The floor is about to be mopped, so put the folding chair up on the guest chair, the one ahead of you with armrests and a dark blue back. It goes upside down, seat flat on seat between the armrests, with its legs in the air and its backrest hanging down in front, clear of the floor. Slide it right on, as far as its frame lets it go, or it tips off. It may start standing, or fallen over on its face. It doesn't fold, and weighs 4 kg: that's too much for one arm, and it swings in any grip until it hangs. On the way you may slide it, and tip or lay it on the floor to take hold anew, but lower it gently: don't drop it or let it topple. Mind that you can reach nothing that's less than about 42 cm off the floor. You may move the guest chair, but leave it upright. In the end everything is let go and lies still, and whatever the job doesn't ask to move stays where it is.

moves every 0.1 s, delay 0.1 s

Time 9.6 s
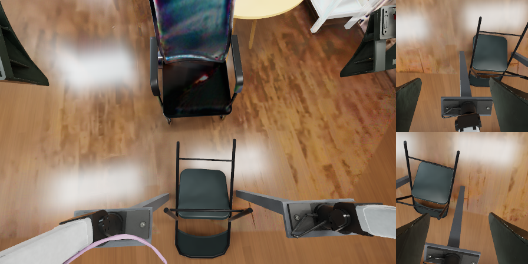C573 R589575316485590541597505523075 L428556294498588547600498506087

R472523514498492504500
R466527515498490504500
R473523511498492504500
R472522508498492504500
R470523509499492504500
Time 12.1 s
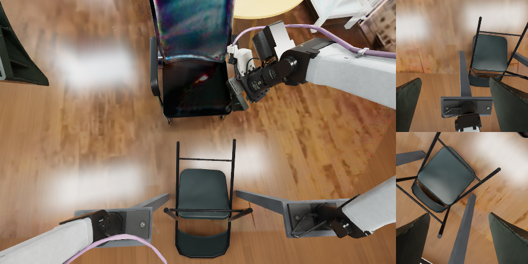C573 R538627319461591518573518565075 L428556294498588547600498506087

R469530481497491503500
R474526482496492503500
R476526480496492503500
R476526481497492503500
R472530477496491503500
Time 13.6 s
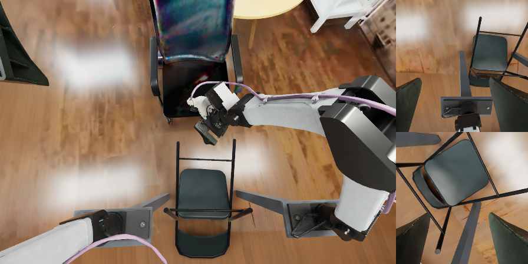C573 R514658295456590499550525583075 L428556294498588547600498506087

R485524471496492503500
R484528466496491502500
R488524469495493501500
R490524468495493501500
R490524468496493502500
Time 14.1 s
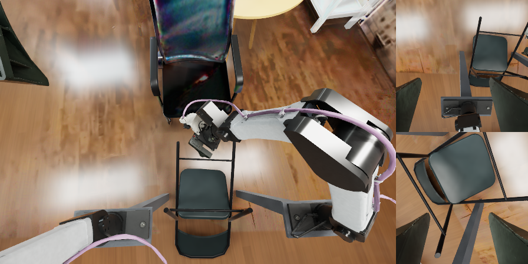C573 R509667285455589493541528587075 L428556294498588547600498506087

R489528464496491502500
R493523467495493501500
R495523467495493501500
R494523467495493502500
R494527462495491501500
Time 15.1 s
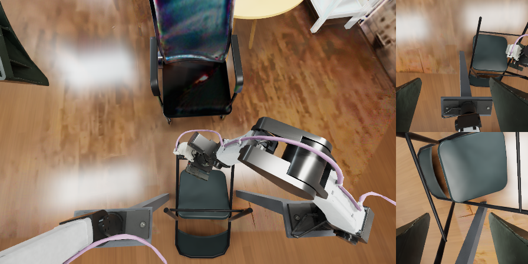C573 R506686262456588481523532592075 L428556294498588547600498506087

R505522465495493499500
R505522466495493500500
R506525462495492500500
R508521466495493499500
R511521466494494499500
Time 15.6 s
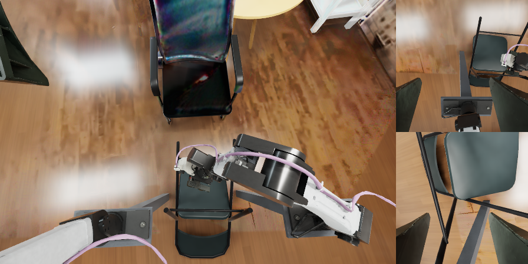C573 R509696250461588474514534593075 L428556294498588547600498506087

R511521467495494499500
R514524463494493498500
R513520468495494498500
R515519470495494498500
R517520470495494498500
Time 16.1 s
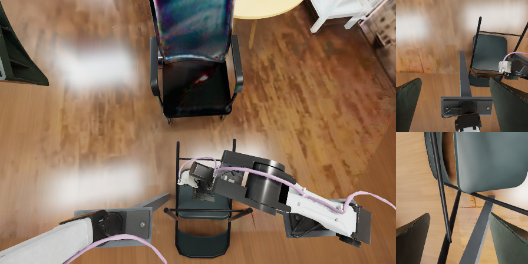C573 R513704239465588468507536593075 L428556294498588547600498506087

R521524467495494497500
R520519471495495496500
R522518473495495496500
R520516477495496496500
R521517477495496496500
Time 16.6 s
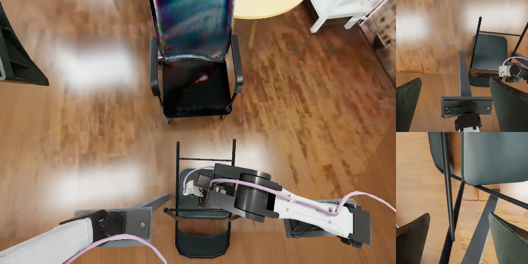C573 R522712230472589464502538592075 L428556294498588547600498506087

R520515479496497496500
R510509485496498499500
R501508488497499500500
R496510489497500501500
R493512489
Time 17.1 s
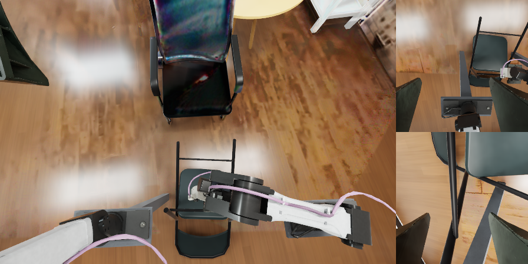C573 R528717225477589461502540592075 L428556294498588547600498507087

R490510491498500502500
R488508493498500502500
R487508493498500503500
R488509493498500503500
R490509493
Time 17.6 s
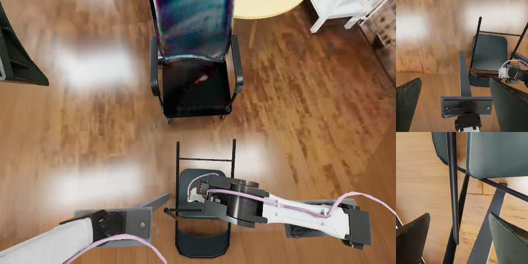C573 R526720223477589461502540591075 L428556294498588547600498507087

R492506494
R491503495
R491501496
R491501496
R491501496
R491501496
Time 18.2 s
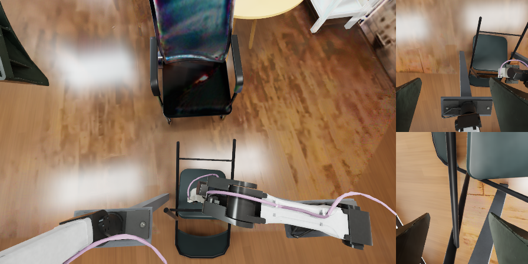C573 R526722223477589461502541591075 L428556294498588547600498507087

R494501496
R497500497
hold
hold
hold
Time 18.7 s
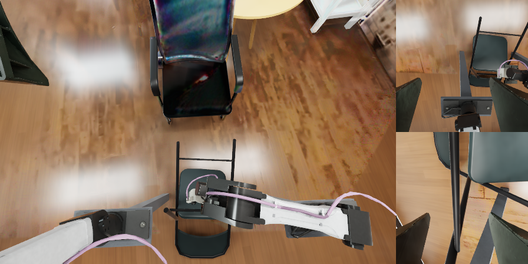C573 R524722222476588460501542591075 L428556294498588547600498507087

hold
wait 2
R493510493
R486518486
R488516487
R494516489500501498480
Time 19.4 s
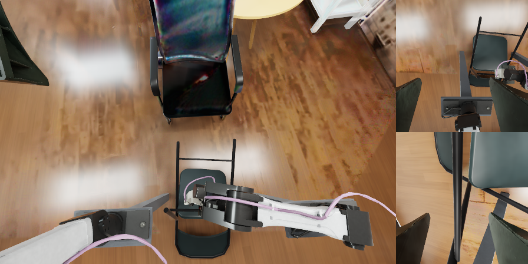C573 R520726218475587458498542591075 L428556294498588547600498507087

R496518493501502498480
R497519494501502498488
R501513496501502498500
R500511499502502498490
R497510500502502499490
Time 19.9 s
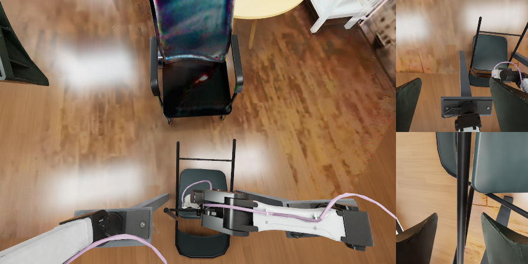C573 R519732215475587458500544590052 L428556294498588547600498507087

R496511499502501499494
R499510499502501498500
R500509500503501498500
R500508501503501499494
R499508501503501499494
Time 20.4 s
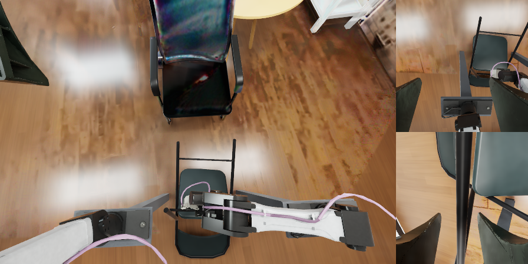C573 R518736213475587457499544590044 L428556294498588547600498507087

R499508502503501499500
R500506503503502499460
R501504504503501499460
R501503504502501498481
R501501501500500499489
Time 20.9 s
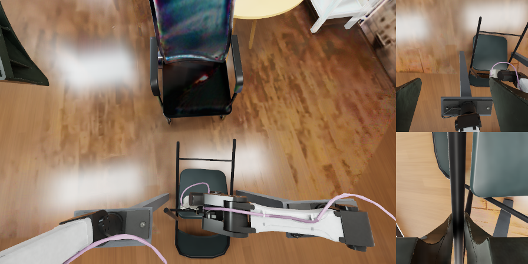C573 R517737213475588459501542591013 L428556294498588547600498507087

R501501501501500499489
R501501501501500499489
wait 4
R497499502501500501490
R492496502500501502490
R488494503
R484492504500501504490
R480489504500501505490
R476487505500501506490
R472485505500501507490
R468482505500501507490
R464480506500501508490
R459478506500502510490
R459478514500501510490
R459478522500501510490
R458477532500501510490
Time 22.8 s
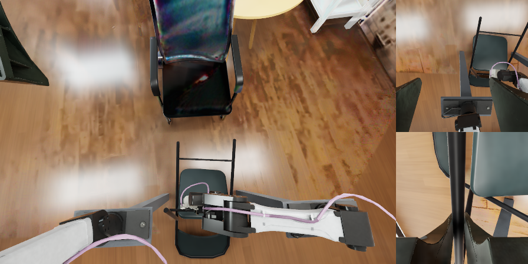C573 R517737213476588459501542591013 L428556294498588547600498507087

R458477541501501511490
R456477547502501512490
R455477549502501512490
R454476549503500512490
R454476549503500513490
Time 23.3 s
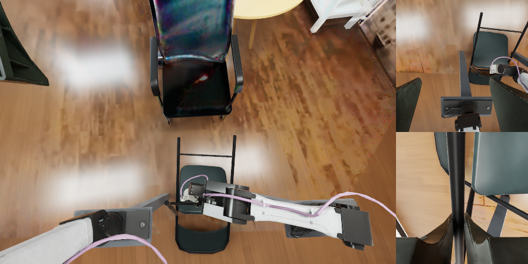C573 R517737223477588458502543590013 L428556294498588547600498507087

R454476550503499513490
R453475551503499514490
R453475553504499514490
R453474553504499514490
R453474554504499514490
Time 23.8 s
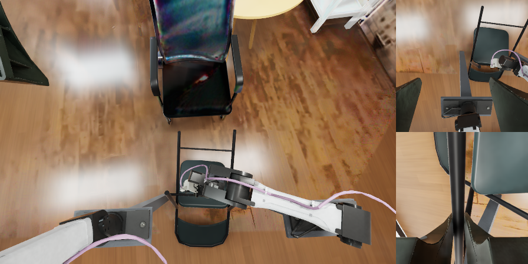C573 R517737234478588459502543590013 L428556294498588547600498507087

R452473555504499515490
R452473546504499515490
R453473546504499515490
R453472547504498515490
R462477537503498512490
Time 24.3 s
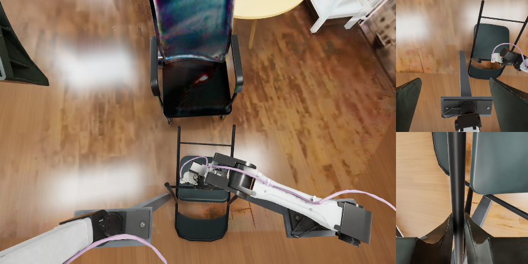C573 R517737243477589460502542591013 L428556294498588547600498507087

R470483528502498511490
R469483523502498511490
R476486517501498509490
R481490514501498507490
R485492511501497506490
R485492511501497506490
R488494510500497506490
R491496508500497505490
R493497507500497504490
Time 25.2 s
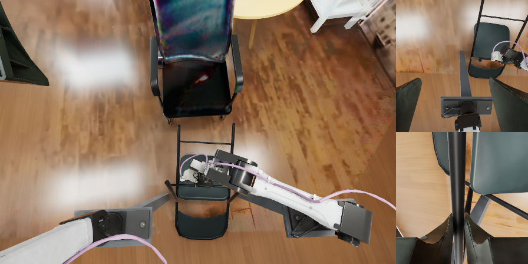C573 R517737244478589459502542591013 L428556294498588547600498507087

R495498505500497504490
R497500504500497504490
R500501503500497503490
R501502502500497502490
R501502502500497503490
R501502502500497503490
R501502502500497502490
R501502502500497503490
R501502502500497503490
R501502502500497502490
R501502502500497502490
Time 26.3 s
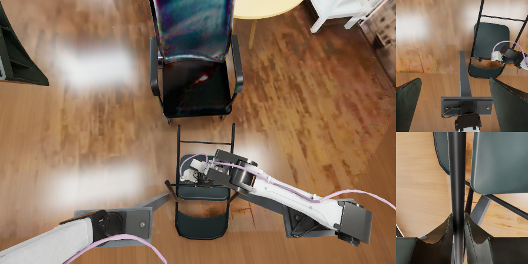C573 R517737244477588458502543590013 L428556294498588547600498507087

R501502502501497502490
R501502502501497501490
R501502502502497501490
R501502502502497501490
R501502502502498501490
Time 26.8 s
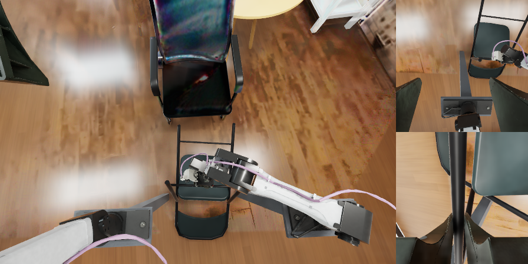C573 R517737244476587457501544590013 L428556294498588547600498507087

R501502502502498500490
R501502502502498500519 L500500500500500500483
R501502502502498500519 L500500500500500500483
R501501502502500499515 L500500500500500500490
R499497500499505497500
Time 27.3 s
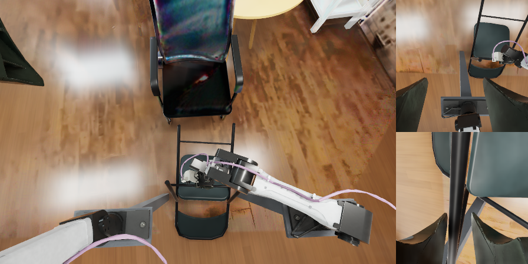C573 R518739245477588458493541591031 L428556294498588547600498507071

R496494500498507497500
R496494499498507498500
R496494499498506498513 L506511508498501499500
R496495499498505498513 L511523516495501497500
R496495500499503499508 L511525517495501497500
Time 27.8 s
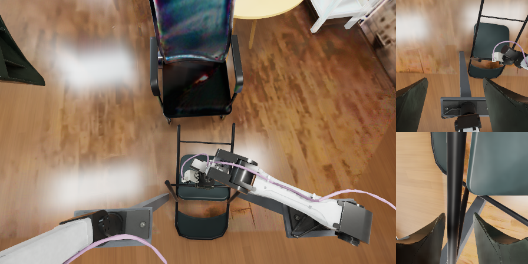C573 R518739245477588459497542591043 L429558296499588547600498506071

R497486505500501500510 L514530517493500496500
R498477512500499502510 L517531517493500496500
R498470516501497503506 L519533518493501496500
R499466520501499503505 L520537517492501496500
R504465518501500502505 L521538515492500497500
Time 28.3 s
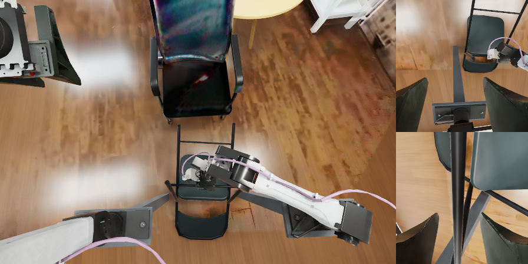C573 R519732247478588458500543590054 L435571303505592538600493504071

R510465515500501500500 L522538513492500497500
R510474511 L517529509494500498500
R511479509500503499514 L516530507494499498500
R515481507500506496514 L518532507494500499500
R519480506500509494508 L522538507493500499500
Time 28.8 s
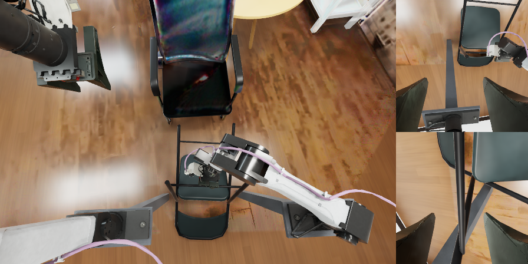C573 R525722250478588458506544589070 L443584308508595531599490503071

R512483507501508495500 L518533504493500499500
R510484507502509495500 L517533502493499499500
R510485507502510495500 L518534502494499499500
R514484507502512493500 L521539501493500499500
R511487507502510495500 L517533499493500500500
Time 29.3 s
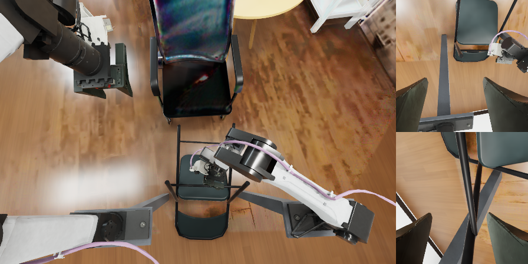C573 R532716250482590460522543587070 L451598310510597524599489503071

R510488507502510495500 L517533497493500500500
R510487506502511494500 L518534497494500500500
R513486505502512493500 L521540495493500501500
R509489506502510495500 L516533494493500501500
R509489506503510495500 L515533492494500501500
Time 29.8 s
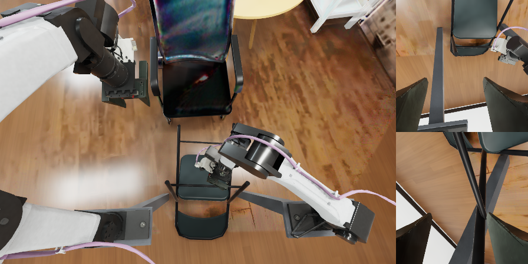C573 R537712250485591462538540583070 L459611309511598515599489502071

R511489505503511494500 L515535492495499501500
R513487505503513493500 L518540489493500501500
R510490506503511495500 L514534489493500501500
R510490505503511495500 L513534487494500502500
R511489504503511494500 L513535487495499502500
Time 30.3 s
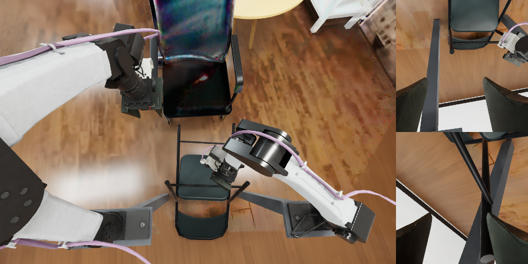C573 R542708250488593466552535578070 L465624306511599510599489502071

R513488504503512493500 L515540484493500502500
R509490505503510495500 L511534485493500502500
R509491505504511495500 L510533483494500502500
R511490504504512494500 L510534483495500502500
R514489503503513493500 L511539479494500502500
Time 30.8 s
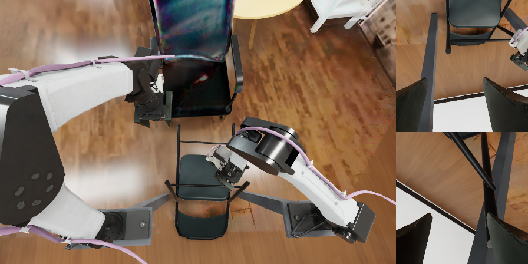C573 R547705249491595469565529570070 L470637302510599504600490502071

R510491505503511494500 L508533480494500502500
R510492505504511495500 L506532478494499503500
R511491504504511494500 L506533478496499503500
R514489503504513493500 L506539475495500503500
R510492504504510495500 L503532476494500503500
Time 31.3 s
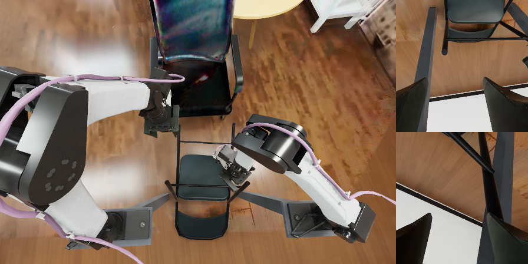C573 R552701248495596471577522560070 L474651294508600499600492502071

R510492504504511495500 L501531476494500503500
R511492504504512494500 L501532476496500502500
R514490503505513493500 L501537471496500503500
R510492504505511495500 L499530472495500503500
R510492504505511495500 L497529472495499503500
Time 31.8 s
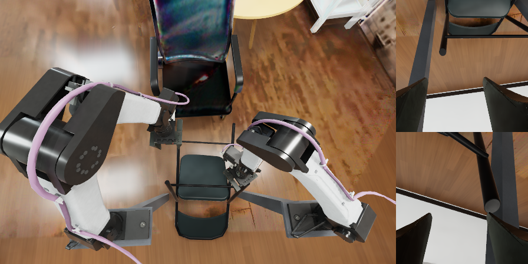C573 R556698247498597475586514549070 L475664285506600494600494501071

R511492504505512494500 L496530474497499502500
R513491503505513493500 L494534469496500503500
R510493504505511495500 L494527471495500503500
R510493504505511495500 L493526471497500502500
R511493504505512495500 L493528472
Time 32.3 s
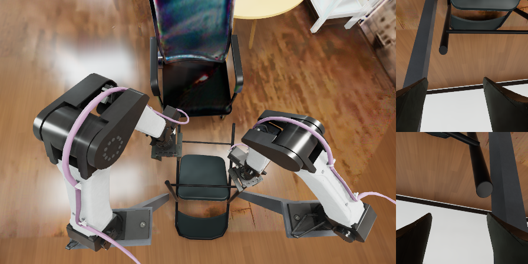C573 R560696246501598478593507536070 L474675276505600493600495502071

R513492503506513494500 L490531465
R510493504505511495500 L490525467496500503500
R510493504506512495500 L490522468497500502500
R511493506507513495500 L490523470
R513492505507515494500 L487526464500500501500
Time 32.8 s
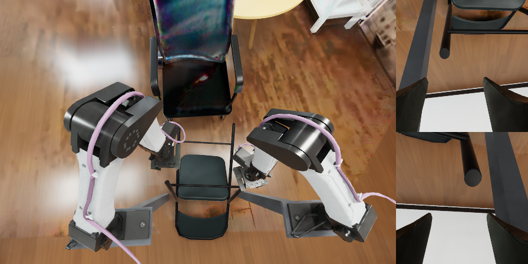C573 R564693246504598482598500521070 L471686267506600495600494502071

R511493507508514495500 L484526457497500502500
R507495509508513496500 L484522458496500503500
R505496510508511497500 L486518465496500502500
R504496509507510498500 L489514473497500502500
R505503506505506498500 L493515482
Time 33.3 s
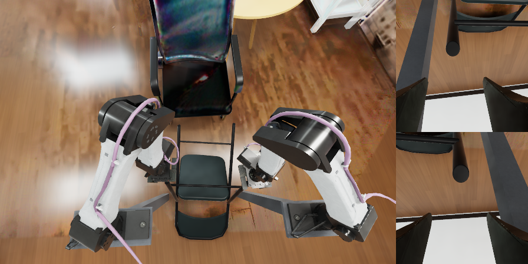C573 R566691247505599489600496505070 L466695254505600493600495502071

R505508504504504498500 L497515489
R506512502502501498500 L498514492
R509514499500501497500 L500513496
R509514498500500497500 L502512501
R507513500 L502511501
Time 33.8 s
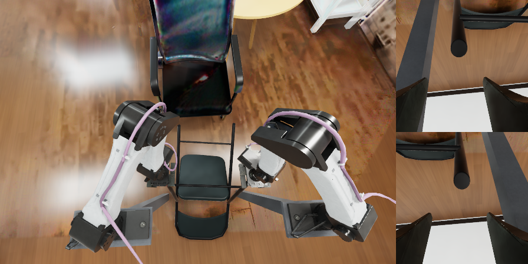C573 R565694248504600491600496502070 L465700250504600491600496502071

R507512500 L501510499
R507512499501500497500 L500510498
R507511499501500497500 L501509499
R507508499501500497500 L501506499
R507506500500499497500 L501503500
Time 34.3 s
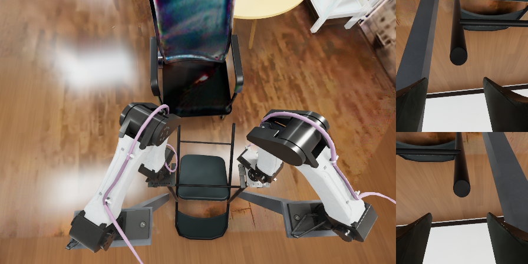C573 R565697248504600491600496501070 L465703249504600491600496502071

R507505500 L501502501
R507505499 L501502501
R509504498500499497500 L500502501
R509504497500499497500 L500502500
R507503498
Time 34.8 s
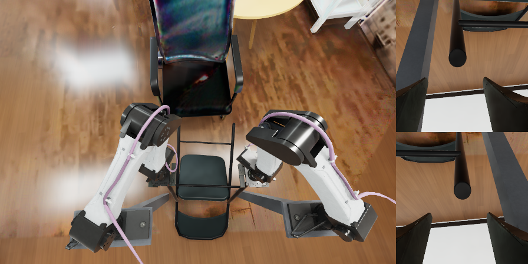C573 R566698248505600491600496501070 L465704250504600491600496502071

R505502500
R502501501
hold
hold
hold
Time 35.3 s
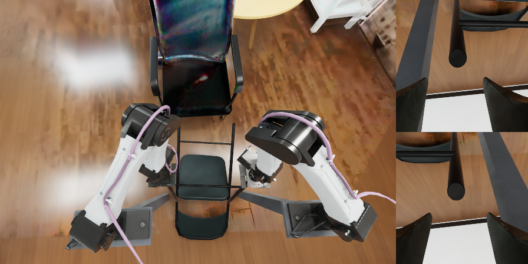C573 R567698248506599491600494501070 L465704249504600491600496502071

R497514500 L499515500500500500495
R495526499 L498528500500500500495
R496525498 L497527498
R498522497500500500485 L497523497499500501488
R497521498500500500485 L499521499500500500488
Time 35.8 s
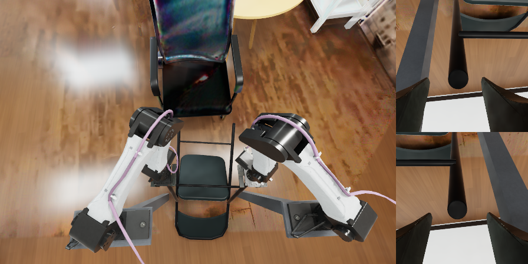C573 R567706248506599492600494502065 L465713249504600491600496502061

R498521497500500500490 L499521499500500500493
R499513497 L500513500
R498510497500500500490 L501510500500500500490
R497510498500501500491 L501510500500500500490
R497511498500501500494 L500510498500500500494
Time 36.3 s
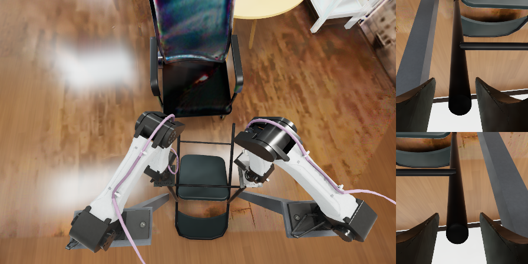C573 R567713248506599492600494502047 L465720250504600492600496502046

R499510497 L500509499
R498507498 L500507499
R497507498500501500493 L500507499500500500494
R497508498500501501494 L500507499500500500494
R498508498 L500507499
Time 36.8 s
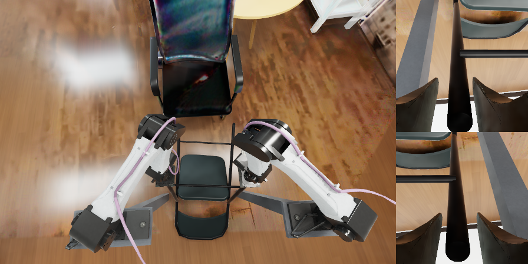C573 R567717248506599492600494502041 L465723249504600492600496502040

R499504497500501500460 L500504499500499500460
R498501498500501500460 L500502500500499500460
R500500499501500499478 L496500500500500502477
R501500499500500498478 L496500500500500502477
R501500499500500498478 L496500500500500502477
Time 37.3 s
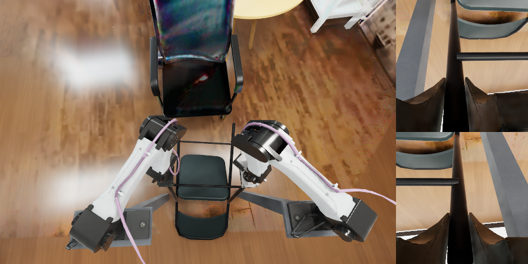C573 R566718247505600492600495502024 L466724249505600492600495503023

L496500500
L496500500
L497500500
L497501501
L498501501
L498501501
L498500500
L498500500
L498500501
L498501501
L498501501
L498500501
L498500500
R499497499 L499497499500501500490
R499494497499500500490 L500494498499500499490
R499491496 L501492497
R498489496498500501490 L502489495498500498490
R497486495497500502490 L503486493497500497490
R497483493496500502490 L504482492496500497490
R497480492495500502490 L505479491495500496490
R497477491494500503490 L506476489495499495490
R498473490494500502490 L507471488494499494490
R501469488494500502490 L509466486493499493490
R502463487493500502490 L510460485492499492490
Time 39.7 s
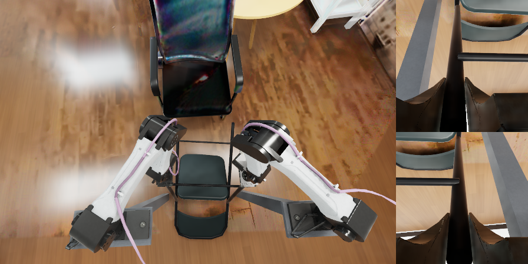C573 R564716248503600493600497502023 L465722250502600494600499502023

R503459487493500501490 L511457485492499492490
R503454489493499501490 L511452484492498491490
R503451491494498502490 L512449483492497491490
R502447495495497502490 L512443483493496491490
R501445498495496503490 L511440483493495491490
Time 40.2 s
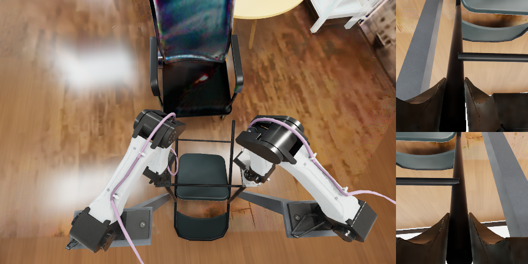C573 R564704249504600492600496503023 L464711249501600494600499503023

R500443502496495503490 L512439484493495491490
R499444504497495503490 L512440486494495491490
R497446505498496504490 L512442489495495491490
R496448506499496504490 L512444491495496491490
R494450506499497505490 L512447493496496490490
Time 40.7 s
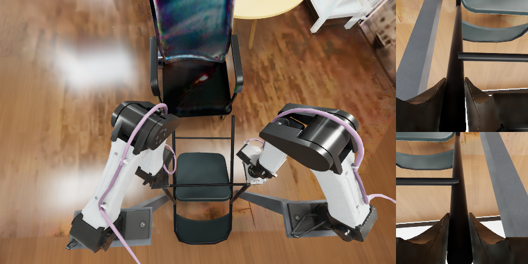C573 R564686252505600492600496506024 L464692249501600494600500507023

R493451506500497505490 L512449495496497490490
R492453505500498506490 L513452496497497489490
R492455504500498506490 L515454498498498489490
R493457503499498505490 L515457498498498489490
R492459503499498506490 L516459499498498488490
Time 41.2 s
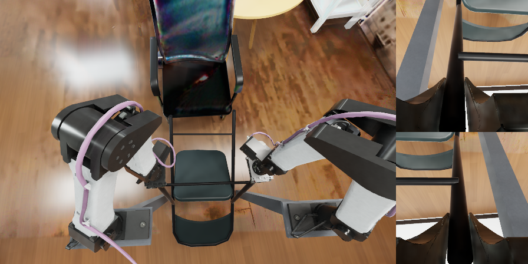C573 R563671255505600492600496507024 L463677250500600493600501508023

R491460503500498506490 L516461500499498488490
R490460503500498506490 L517462501499498488490
R490460503500498507490 L517462502499498488490
R489461504501499507490 L517463501499499488490
R488461505501498507490 L517463502500499488490
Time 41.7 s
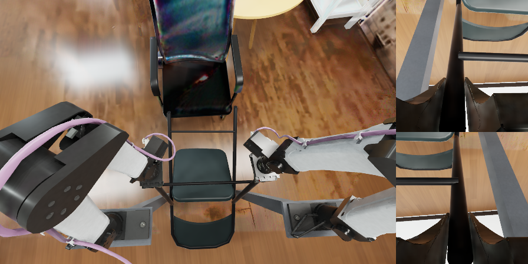C573 R563659255504600492600496507024 L463665250500600493600501509023

R487460506501498507490 L517463504500499487490
R486459507501499507490 L517462505501499487490
R486459507501499507490 L518462507501499487490
R487458507502499507490 L519461509502499487490
R487458508502499507490 L520461511502499487490
